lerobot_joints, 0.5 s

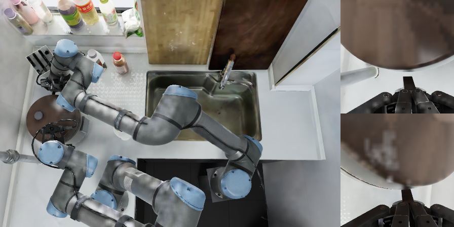R joints -35 -146 -42 -61 120 -124, 527 473 168, -23 54 -81, 1 83 55, 0. L joints -30 -49 -147 -52 89 58, 262 462 169, 21 33 -92, 6 -94 -32, 0. Camera 66 -12 1256, 25 -4 -97, -15 -99 0
{"right_j1.pos": -35.1, "right_j2.pos": -145.5, "right_j3.pos": -42.5, "right_j4.pos": -60.9, "right_j5.pos": 120.0, "right_j6.pos": -123.6, "right_grip.pos": 0, "left_j1.pos": -29.9, "left_j2.pos": -48.7, "left_j3.pos": -147.0, "left_j4.pos": -51.5, "left_j5.pos": 89.1, "left_j6.pos": 57.8, "left_grip.pos": 0}

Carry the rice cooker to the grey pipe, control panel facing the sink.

{"right_j1.pos": -35.4, "right_j2.pos": -145.2, "right_j3.pos": -42.4, "right_j4.pos": -61.6, "right_j5.pos": 120.2, "right_j6.pos": -123.7, "right_grip.pos": 0, "left_j1.pos": -29.8, "left_j2.pos": -48.6, "left_j3.pos": -146.9, "left_j4.pos": -51.9, "left_j5.pos": 89.0, "left_j6.pos": 58.4, "left_grip.pos": 0}
